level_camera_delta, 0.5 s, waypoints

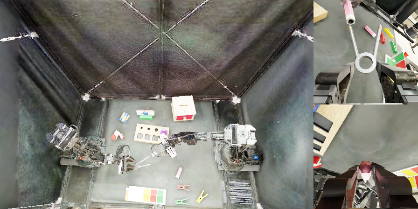R 7 1132 234, -54 82 -18, 50 14 -86, 21. L -138 1148 147, 92 38 -11, 13 -54 -83, 38. Camera 1239, -1 90 44, 100 1 0

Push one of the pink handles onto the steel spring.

R491497500501497500479 L500500500500500500462
